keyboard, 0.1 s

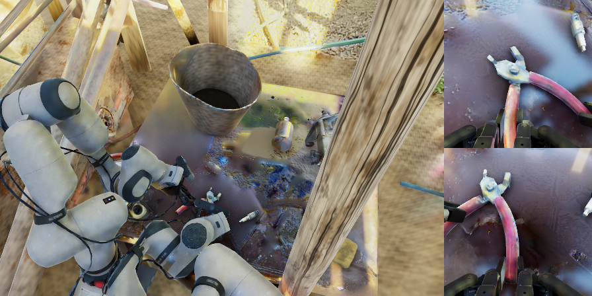R -57 1204 615, 6 86 51, 92 15 -36, 19. L -114 1201 724, 53 85 -1, 38 -25 -89, 19. Camera 1224, 0 77 64, 100 0 0

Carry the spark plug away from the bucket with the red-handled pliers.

R> a2 r1 s11 k1 e1 j1 x19 L> d8 r2 s10 k1 e1 x19
